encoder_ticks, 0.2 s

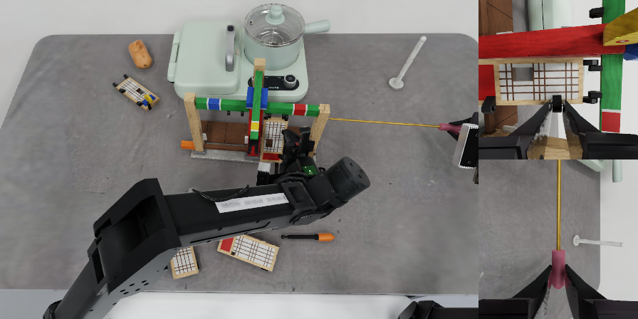R joints -35 82 65 -35 -38 -113, 366 -421 179, 70 21 -68, 70 -5 71, 14. L joints -66 129 96 -9 -70 -128, 371 -97 138, 95 19 -26, 26 -2 96, 10. Camera -2 -1 702, 49 1 -87, 1 -100 0
1655,2977,2787,1654,1614,766,14,1302,3518,3136,1940,1252,594,10

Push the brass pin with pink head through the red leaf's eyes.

1667,2976,2789,1647,1620,769,0,1302,3518,3136,1940,1252,594,0
